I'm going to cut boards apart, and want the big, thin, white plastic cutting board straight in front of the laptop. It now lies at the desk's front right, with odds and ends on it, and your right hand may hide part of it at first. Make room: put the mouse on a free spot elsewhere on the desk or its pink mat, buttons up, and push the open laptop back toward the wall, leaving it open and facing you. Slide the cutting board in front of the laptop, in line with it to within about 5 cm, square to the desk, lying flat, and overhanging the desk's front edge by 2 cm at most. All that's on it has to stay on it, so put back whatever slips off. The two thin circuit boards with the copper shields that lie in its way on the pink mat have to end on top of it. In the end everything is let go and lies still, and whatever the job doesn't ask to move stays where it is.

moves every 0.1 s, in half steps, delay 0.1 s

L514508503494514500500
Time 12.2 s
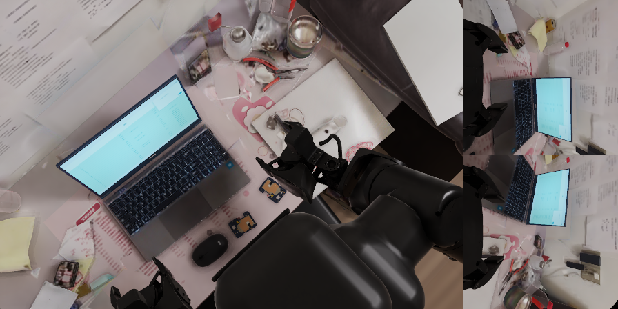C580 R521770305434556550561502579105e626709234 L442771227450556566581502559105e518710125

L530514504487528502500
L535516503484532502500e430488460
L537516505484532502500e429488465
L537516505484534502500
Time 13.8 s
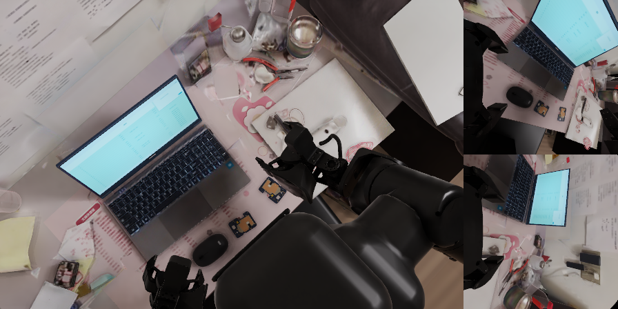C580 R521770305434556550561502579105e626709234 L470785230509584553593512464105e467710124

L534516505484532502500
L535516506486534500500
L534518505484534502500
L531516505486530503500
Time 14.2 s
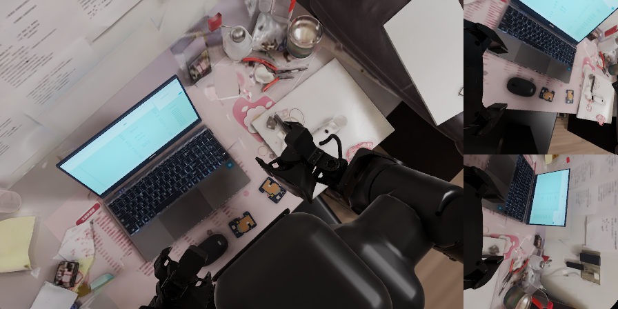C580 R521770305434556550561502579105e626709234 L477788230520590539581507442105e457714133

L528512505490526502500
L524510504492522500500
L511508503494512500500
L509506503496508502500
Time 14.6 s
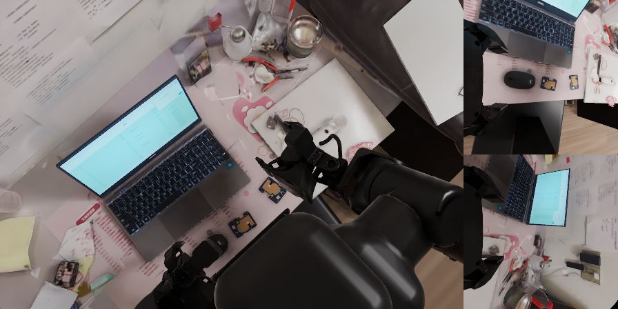C580 R521770305434556550561502579105e626709234 L482790231524592530572504431105e452716140

L510506501496510502500
L513506501494512500500
L513506501494512500500
L511506503496512502500
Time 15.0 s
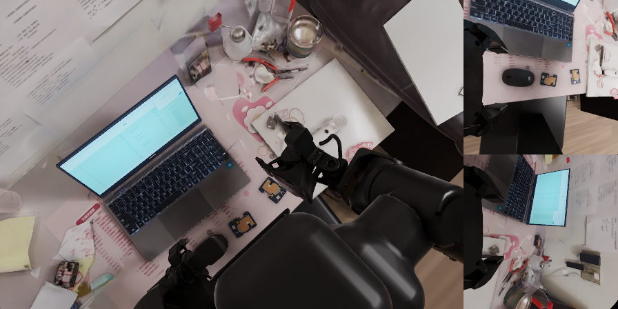C580 R521770305434556550561502579105e626709234 L484791231526593524566501425105e450718144

L510506501496510502500
L504504501
hold
hold
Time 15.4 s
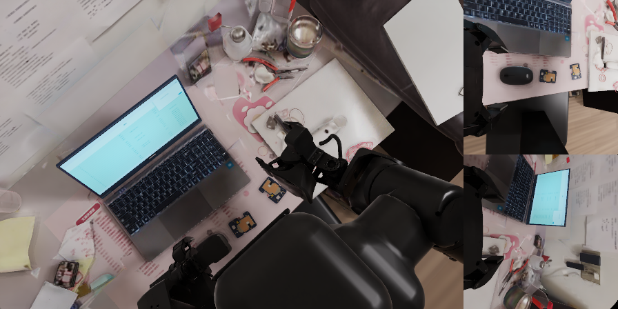C580 R521770305434556550561502579105e626709234 L486792231526594522562500422105e449719146

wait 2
L507524507500498500491
L516550515500498500491
L520560514499500499484
L517556511499500499489
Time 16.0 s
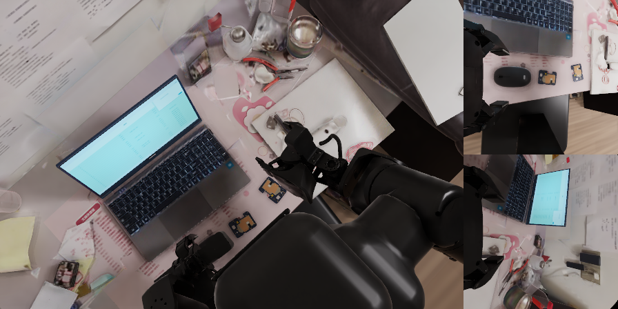C580 R521770305434556550561502579105e626709234 L487798234526594522563501422096e451721148

L510538507500500500494
L506516500499500501462
L504504498499500499464
L503500500499500499474
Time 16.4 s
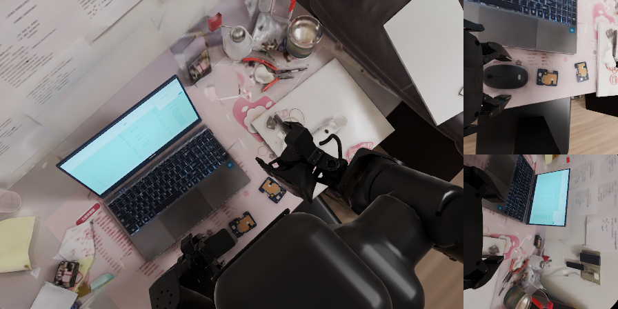C580 R521770305434556550561502579105e626709234 L489804235526594522563501422069e454724150

L500500500500500500492
L499500501501500501494
L500500500500500500494
L500500500500500500494
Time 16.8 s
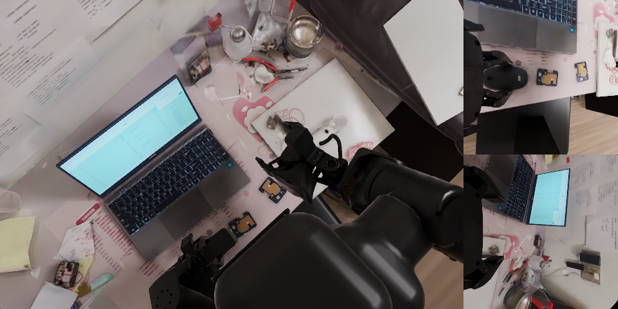C580 R521770305434556550561502579105e626709234 L489804235526594522563500422058e453724150

L490464493
L480428486
L484446496
L494480506
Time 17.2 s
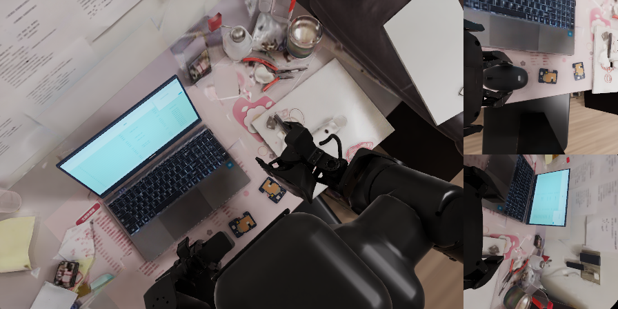C580 R521770305434556550561502579105e626709234 L487796233526594522563500422058e451721148

hold
hold
L476498482500486500490
L451498464500470500490
L441500455500464500490
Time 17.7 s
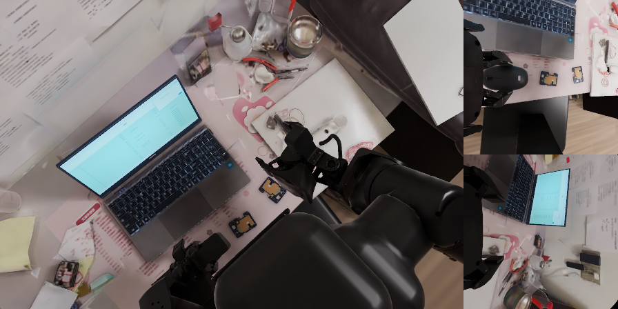C580 R521770305434556550561502579105e626709234 L482795230524594524571500429058e452718143

L442498456500464500490
L442498456500466500490
L441498455500466500490
L440498453500464500490
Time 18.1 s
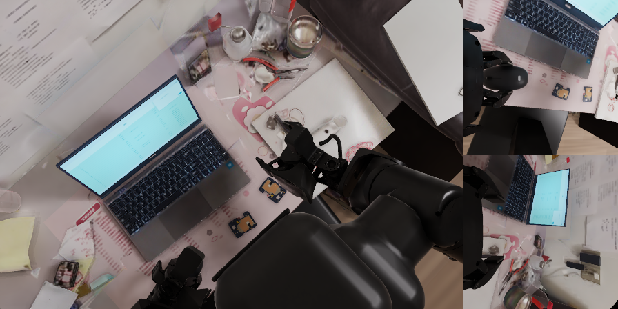C580 R521770305434556550561502579105e626709234 L471795221517594530586500449058e456712131

L438498455500464500490
L438498455499466501490
L438498455499464501490
L444502457500464500490
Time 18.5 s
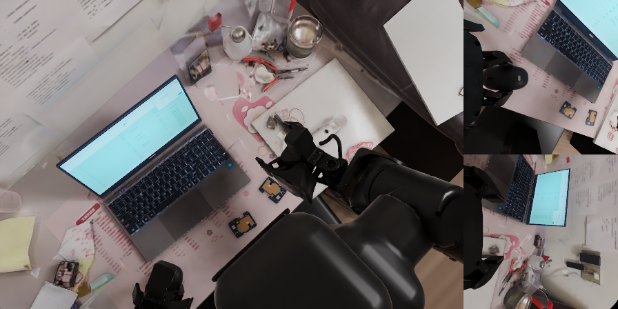C580 R521770305434556550561502579105e626709234 L459795212509594533596500472058e464707123

L445506456500464500490
L450524457499476501490
L452538460499486501490
L473528474500494500490
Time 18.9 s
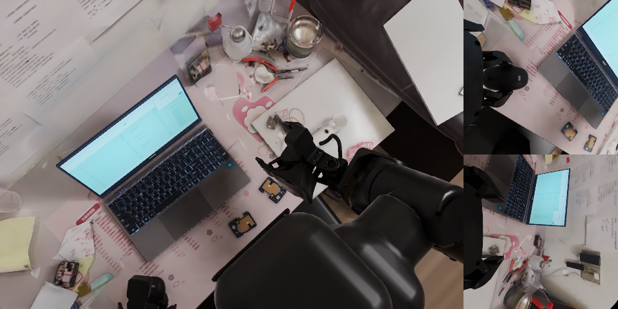C580 R521770305434556550561502579105e626709234 L450798205503594534599500489058e470706119

L490520487
L500520497
L501518499
L500514500
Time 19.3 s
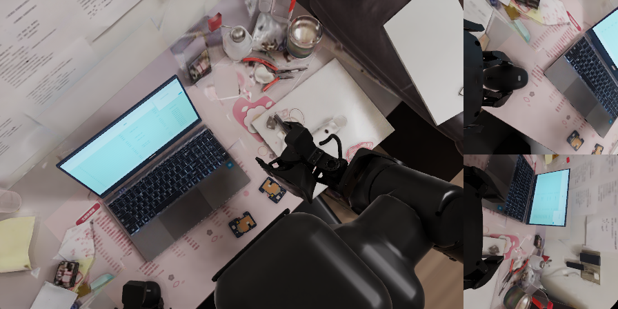C580 R521770305434556550561502579105e626709234 L448803202503594534600500490058e471706119

L499508501500498500525
L500504500499498501525
L500500500499500501519
L501500501500500500505
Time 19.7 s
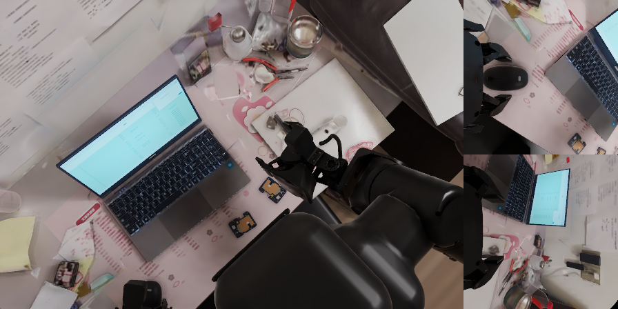C580 R521770305434556550561502579105e626709234 L448804202503594534600500491081e472707119

hold
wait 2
L498480493
L498460484
L498452482
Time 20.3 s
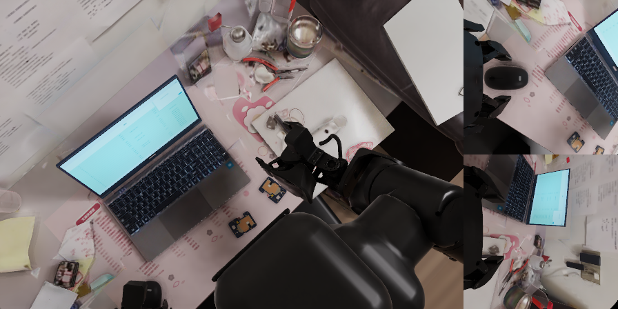C580 R521770305434556550561502579105e626709234 L447800201502594534600501491081e472705117

L498452482
L500470489
L498490496
hold
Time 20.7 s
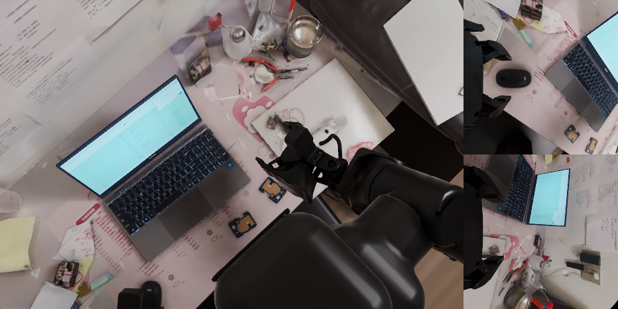C580 R521770305434556550561502579105e626709234 L447794199502594534600501491081e473701115

hold
hold
R497516483491504492481 L516504518494490497506
R495530468483506481481 L529508539490478496506
R486530459480506481466e482528516 L539504560493476496510
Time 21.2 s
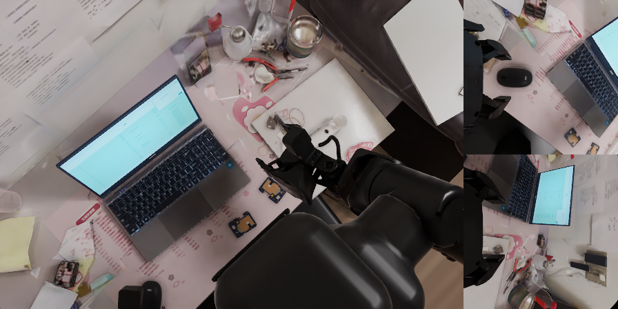C580 R522774302440564547563502578091e624711235 L450795201501596529600499500086e474707119

R484526462481506482476e478532520 L538504561493476496507
R485528461481504482467 L538506561493476496510
R482526464481506482477 L537508560493474496507
R482528464481508482466 L534512557500476497510
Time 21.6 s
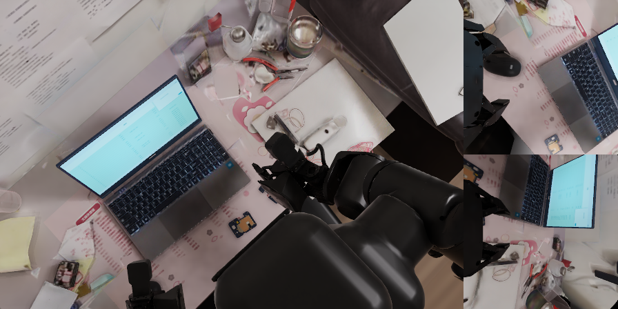C580 R521782294454579540567502574052e619717236 L457797212498597524598498519097e479722132

R484512479489504492476e475526518 L522506535493486496507
R487514479487504490485e475526520 L522508529484484496505e418512546
R495530473485506481481 L516506541480474498500e431524567
R485532466481508482484 L530506559480464495500e475544592
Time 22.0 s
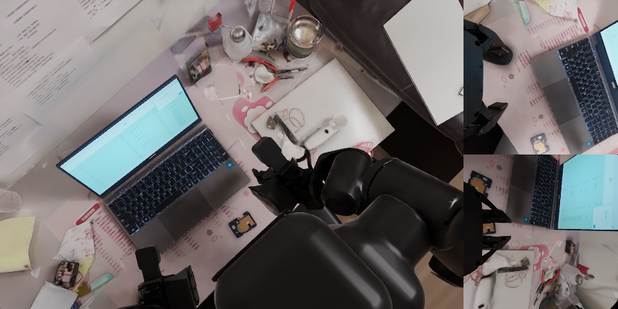C580 R520787288465588532571502571024e609724236 L462800218497598521596497527104e480729141

R484532462478508482489 L537508571480458495500e512554609
R485530464480508481500e434532506 L546510580480456492500e532552614
R488516483490506490500e474520525 L537508560484466493500e516534582
R494520492493504490500 L536512552486472492500e511524563
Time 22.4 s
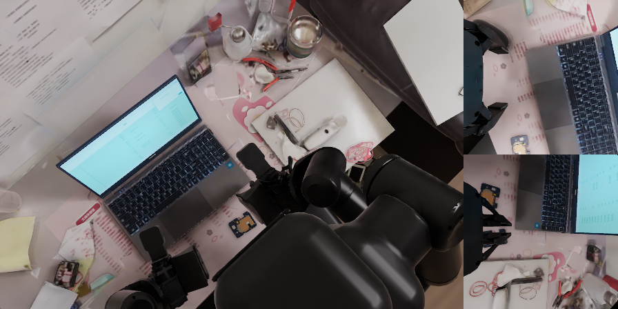C580 R517792280476595522574503567014e597730234 L467802227495599513589499545104e480734151

R498524482488504486500 L529518539490480493500
R492522479487504488500 L522516529493484496500
R496512493493502493500 L515508519496490499500
R494510492494502494500 L513506515496492499500e473496502
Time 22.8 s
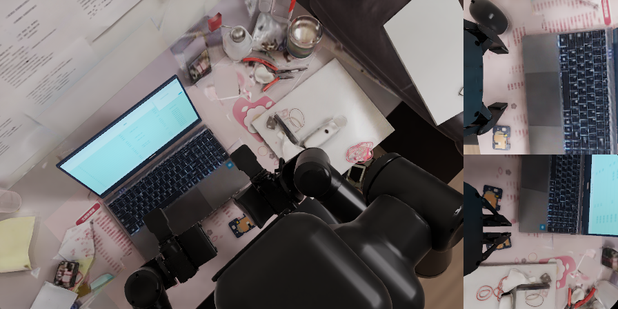C580 R517796277485598516576501565014e593732237 L472804234497600505582499557104e483737161

R497512489493504493500e495506517 L512508517496492499500e463494498
R495512487494502494500e496506518 L510508513497496500500
R497510492497500494500 L512506511499496499500
R497508492496500496500 L509506511497494500500
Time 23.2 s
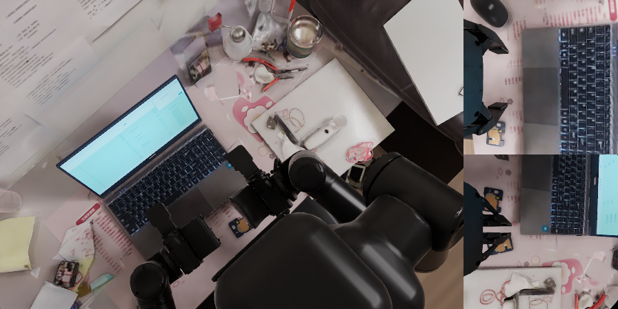C580 R517798275490599512577500563014e592733241 L475806237499600503579499562104e479737162

R496508490496502496500e502504521 L506506511497494500500e479498505
R498508493496502496500e508504530 L507504513499494499500e470496502
R500508492496500496500 L504504510497496500500
R498504496 L507504507
